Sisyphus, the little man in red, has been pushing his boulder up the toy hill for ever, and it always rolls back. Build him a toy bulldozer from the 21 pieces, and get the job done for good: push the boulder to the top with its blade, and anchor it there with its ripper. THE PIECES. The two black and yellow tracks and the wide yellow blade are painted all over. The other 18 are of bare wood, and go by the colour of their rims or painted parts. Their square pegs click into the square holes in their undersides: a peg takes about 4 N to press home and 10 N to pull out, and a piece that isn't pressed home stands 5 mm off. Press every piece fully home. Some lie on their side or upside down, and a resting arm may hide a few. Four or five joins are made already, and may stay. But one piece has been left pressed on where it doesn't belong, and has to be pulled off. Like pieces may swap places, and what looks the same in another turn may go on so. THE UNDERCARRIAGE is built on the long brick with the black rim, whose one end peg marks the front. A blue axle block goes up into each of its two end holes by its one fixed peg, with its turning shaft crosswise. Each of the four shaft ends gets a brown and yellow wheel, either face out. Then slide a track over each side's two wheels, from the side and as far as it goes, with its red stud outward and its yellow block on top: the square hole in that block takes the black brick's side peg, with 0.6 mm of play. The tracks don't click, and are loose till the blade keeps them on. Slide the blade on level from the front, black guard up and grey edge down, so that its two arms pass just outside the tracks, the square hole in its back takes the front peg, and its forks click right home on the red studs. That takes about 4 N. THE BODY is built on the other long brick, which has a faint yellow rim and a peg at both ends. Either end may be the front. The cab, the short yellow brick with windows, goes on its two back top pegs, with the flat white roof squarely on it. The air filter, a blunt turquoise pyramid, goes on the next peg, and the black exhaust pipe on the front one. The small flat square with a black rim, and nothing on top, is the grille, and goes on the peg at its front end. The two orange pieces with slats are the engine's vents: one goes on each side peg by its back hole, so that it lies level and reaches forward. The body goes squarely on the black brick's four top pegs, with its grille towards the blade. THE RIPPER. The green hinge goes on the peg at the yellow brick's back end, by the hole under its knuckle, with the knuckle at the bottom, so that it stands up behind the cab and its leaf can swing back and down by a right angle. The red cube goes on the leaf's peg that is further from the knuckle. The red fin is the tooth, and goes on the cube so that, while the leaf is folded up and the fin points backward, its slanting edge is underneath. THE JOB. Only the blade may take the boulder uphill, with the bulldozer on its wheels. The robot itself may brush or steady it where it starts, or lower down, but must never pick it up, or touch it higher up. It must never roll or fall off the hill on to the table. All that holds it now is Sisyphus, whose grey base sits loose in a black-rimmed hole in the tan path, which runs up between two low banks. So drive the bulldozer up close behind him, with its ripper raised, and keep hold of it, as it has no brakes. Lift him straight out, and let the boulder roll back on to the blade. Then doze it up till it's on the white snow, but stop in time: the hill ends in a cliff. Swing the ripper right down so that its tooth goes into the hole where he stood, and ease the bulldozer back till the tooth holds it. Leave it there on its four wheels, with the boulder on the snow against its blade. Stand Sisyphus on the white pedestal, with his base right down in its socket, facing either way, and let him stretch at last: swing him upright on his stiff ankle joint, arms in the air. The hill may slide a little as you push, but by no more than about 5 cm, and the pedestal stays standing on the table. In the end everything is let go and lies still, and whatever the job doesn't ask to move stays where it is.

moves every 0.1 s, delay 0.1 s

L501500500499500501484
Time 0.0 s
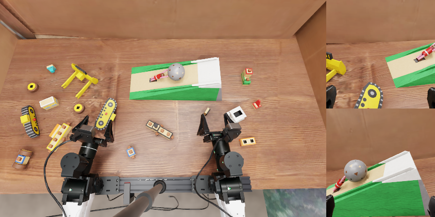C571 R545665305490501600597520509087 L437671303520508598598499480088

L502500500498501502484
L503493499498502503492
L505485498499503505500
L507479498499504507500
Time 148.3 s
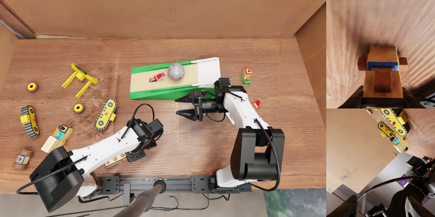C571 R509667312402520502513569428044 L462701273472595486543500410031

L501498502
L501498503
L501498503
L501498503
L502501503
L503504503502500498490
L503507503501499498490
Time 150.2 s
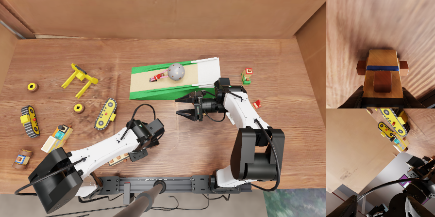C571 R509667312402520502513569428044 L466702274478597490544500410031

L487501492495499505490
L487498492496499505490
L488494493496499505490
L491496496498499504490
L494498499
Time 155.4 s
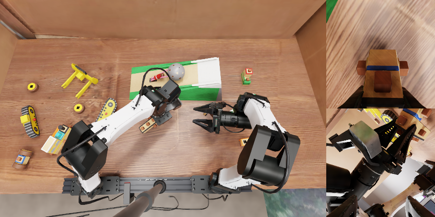C571 R526667304403520516502569427044 L495696312508599507555501417031

L497522492495502503490
L497521492495502503490
L497521492495502503490
L497521492495502503490
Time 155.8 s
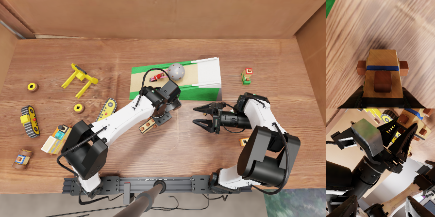C571 R526666304403520516502569428044 L495697312508599507555501417031

L497521492495502503490
L498518493496502502490
L499510495497502501490
L501503498
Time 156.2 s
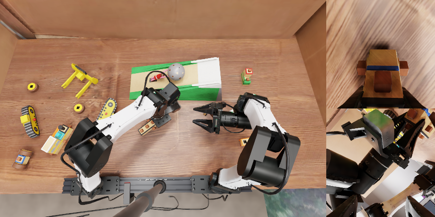C571 R526666304403520516502569428044 L494702310505600503555500416031

hold
hold
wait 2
L501501499500500500522
L501501499500500500522
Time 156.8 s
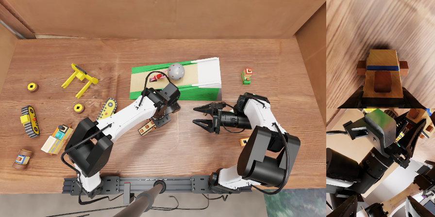C571 R526666304403520516502569428044 L494702310506600503554499416033

R499499501500498499527 L503493502501500499518
R498499502499497498527 L505484504503500497500
R495499502498494496513 L505478505504500497500
R492498503496492494500 L506471507504500496500
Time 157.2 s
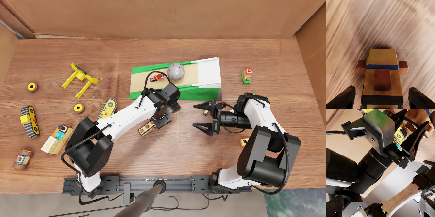C571 R526667303403521515503569427070 L494702310506600502554499416051

R488497501495489491500 L506465507505500496500
R485497499493488489500 L506461507505500495500
R484496498492488486500 L502457506506499496500
R483494497492488484500 L501452507506499495500
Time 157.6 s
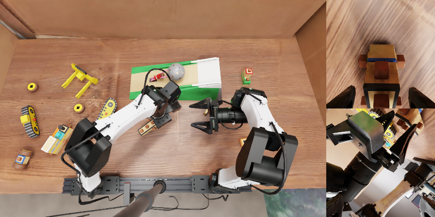C571 R522667303405529504517565426070 L494698309504600501554498416051

R484493497492489483500 L488452507507496495500
R485494498492491482500 L475455507507493495500
R490496499494494486500 L475464506506493496500
R491496500494495486500 L469474500504492498500
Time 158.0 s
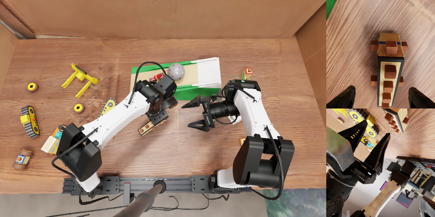C571 R517665302411544491536556425070 L489688311507600504557499418051

R490496501495496485500 L463484494501492500500
R489495501496496485500 L460487492501491500500
R489493501497497484500 L459485492502490499500
R489492502498498484500 L459484489503490499500
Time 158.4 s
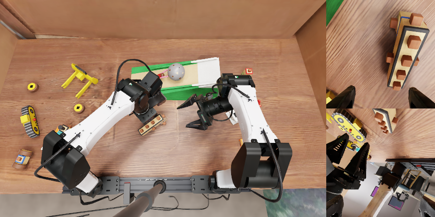C571 R514665301418555483547547425070 L478685310506600504565499424051

R489491502498498485500 L462486489502491499500
R487491503499500482500 L462487487502490499500
R485490504500501480500 L461489485502490499500
R484499506498503477500 L464490484502491500500
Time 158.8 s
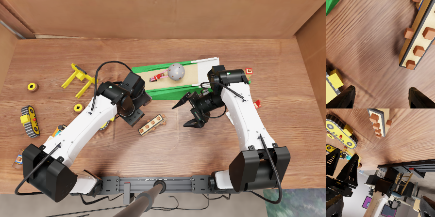C571 R510663301429567480557538427070 L465683307506600505573499432051

R485509509497505476500 L470491485503492500500
R486521511495507475500 L479493488503494500500
R486529513494508475500 L483494490502495500500
R485534515495509475500 L489497493501497500500
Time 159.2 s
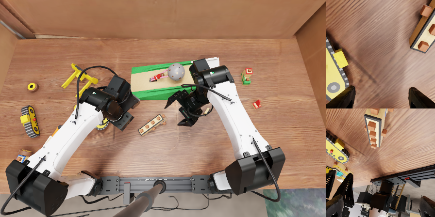C571 R505665302445581480563525426070 L456682303505600506578499438051

R484533515497510474500 L493501495499498501500
R482529515500511475500 L495500496
R480527516503512476500 L496499497
R481525516505513478500 L496499497
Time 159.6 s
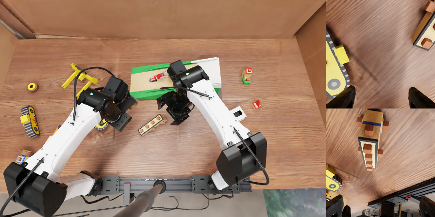C571 R499675305463591480562508422070 L455682303505600505579499439051

R483523515506513481500 L497499497
R489517512505510485500 L497499497
R492516509503508489500 L497499497
R493515508503506492500 L497499497
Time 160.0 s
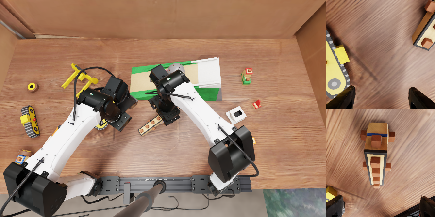C571 R494681307477596487556502417070 L455682303505600505579499439051

R493516506502504494500 L497499497
R494517502500503494500 L497499497
R497517499499502494500 L497499498
R498518497498502494500 L498498499
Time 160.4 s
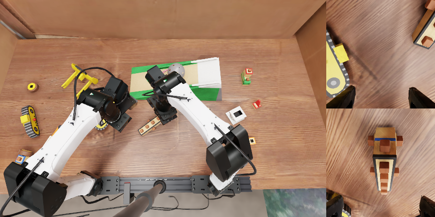C571 R492683309479597491553504416070 L455682302505600504579499439051

R499519495497501495500 L498497500
R499520495497501495500 L499497500
R499519495497501495500 L499497500
R499516495497501495500 L499497500
